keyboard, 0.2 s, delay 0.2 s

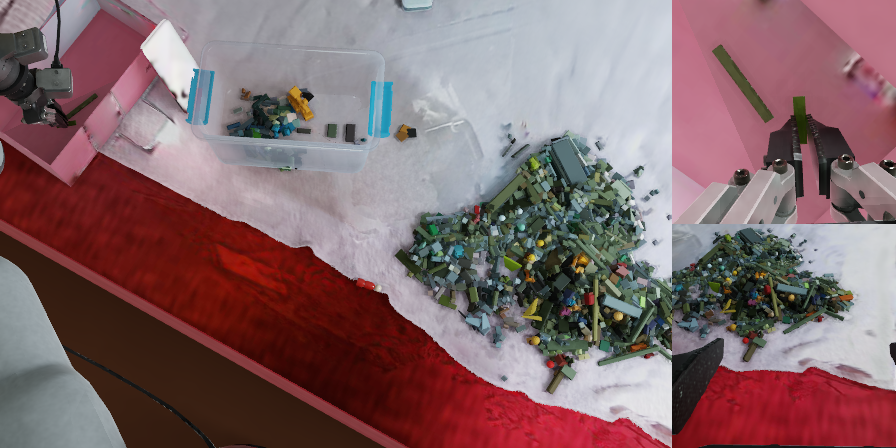R 402 1046 -14, 21 57 79, 97 -1 -25, 100. L -463 1239 555, 14 99 1, 20 -2 -98, 6. Camera 1274, 0 96 29, 100 0 0

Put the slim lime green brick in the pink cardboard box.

L> f5 x6
